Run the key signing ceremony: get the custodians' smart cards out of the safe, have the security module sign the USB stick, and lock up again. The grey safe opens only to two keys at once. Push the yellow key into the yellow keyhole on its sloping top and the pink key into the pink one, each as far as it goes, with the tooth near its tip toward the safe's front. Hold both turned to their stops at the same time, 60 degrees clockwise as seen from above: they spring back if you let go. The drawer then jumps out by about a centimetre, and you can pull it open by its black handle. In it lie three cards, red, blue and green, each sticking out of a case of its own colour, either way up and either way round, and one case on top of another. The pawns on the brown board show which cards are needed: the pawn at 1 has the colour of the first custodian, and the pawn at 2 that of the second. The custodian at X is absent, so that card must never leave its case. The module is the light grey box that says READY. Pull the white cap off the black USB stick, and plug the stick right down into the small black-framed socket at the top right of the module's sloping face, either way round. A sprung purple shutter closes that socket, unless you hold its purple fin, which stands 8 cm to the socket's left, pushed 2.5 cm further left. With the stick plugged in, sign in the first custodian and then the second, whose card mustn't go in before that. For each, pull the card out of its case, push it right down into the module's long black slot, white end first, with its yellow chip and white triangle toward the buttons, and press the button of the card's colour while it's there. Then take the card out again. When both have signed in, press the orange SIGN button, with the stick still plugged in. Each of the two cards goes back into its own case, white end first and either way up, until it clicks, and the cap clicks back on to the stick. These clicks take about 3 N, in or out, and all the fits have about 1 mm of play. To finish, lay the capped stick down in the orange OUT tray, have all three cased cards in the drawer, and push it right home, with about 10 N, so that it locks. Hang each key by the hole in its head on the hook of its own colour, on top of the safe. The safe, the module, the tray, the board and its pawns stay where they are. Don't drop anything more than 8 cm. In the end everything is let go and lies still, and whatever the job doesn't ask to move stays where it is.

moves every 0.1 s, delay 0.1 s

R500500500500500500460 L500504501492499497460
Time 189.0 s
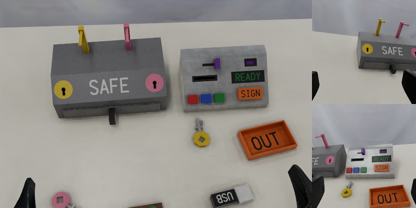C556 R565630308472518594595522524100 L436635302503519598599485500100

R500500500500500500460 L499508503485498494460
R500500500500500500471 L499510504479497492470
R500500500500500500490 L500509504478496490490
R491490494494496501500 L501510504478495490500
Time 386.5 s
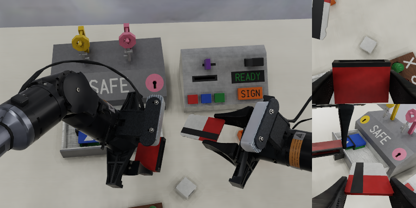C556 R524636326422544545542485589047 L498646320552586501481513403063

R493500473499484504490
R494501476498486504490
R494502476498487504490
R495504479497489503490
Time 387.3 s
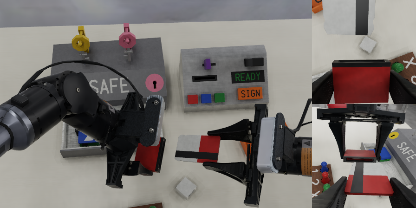C556 R521634316412539526521484596047 L498646320552586501481513403063

R490510497496498501490
R492509498496499501490
R495507499497500501490
R498506500
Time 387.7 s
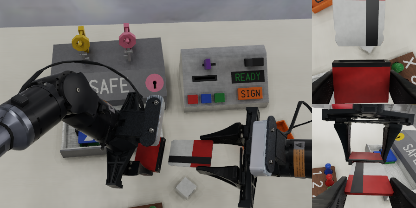C556 R518635315411538524519485597047 L498646320552586501481513403063

R499506500
R499507499497500500490
R499507499496500500490
R499506499
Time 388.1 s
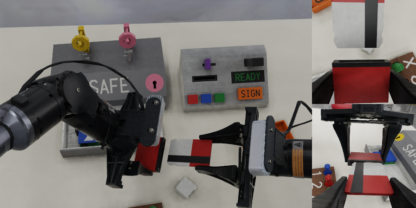C556 R518635315411538524519485597047 L498646320552586501481513403063

R499504499
R500502499
hold
hold
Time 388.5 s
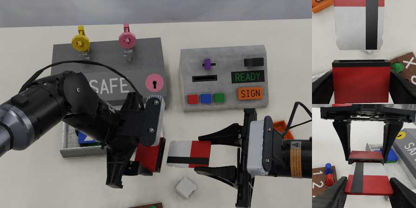C556 R518636315411539523519487597047 L498646320552586501481513403063

R498503498
R497505498
R496506499500501500490
R496505501
R496503502
R498502502
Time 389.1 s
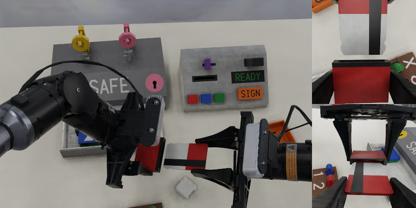C556 R516638315411538523520488597047 L498646320552586501481513403063

hold
hold
hold
hold
R499501501
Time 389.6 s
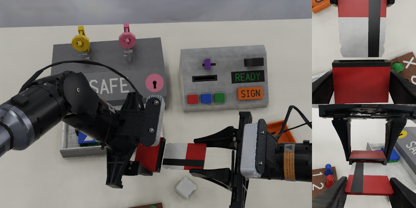C556 R516638315411539523520488597047 L498646320552586501481513403063

R497501501
R497501501
R497501502
R497500502
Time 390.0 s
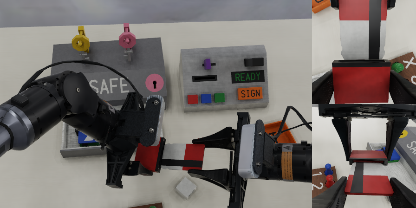C556 R515639315411539523520488597047 L498646320552586501481513403063

R496500502
R493501503
R489502504
R486504506
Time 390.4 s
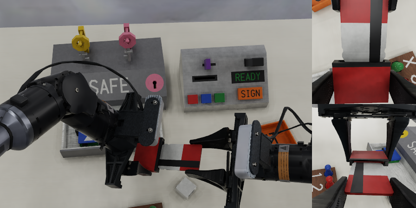C556 R514639315411539523520488597047 L497647320551586501481512402063

R484506507 L501498501
R484506506 L501498501
R486505506 L501498501
R489503505 L501498501
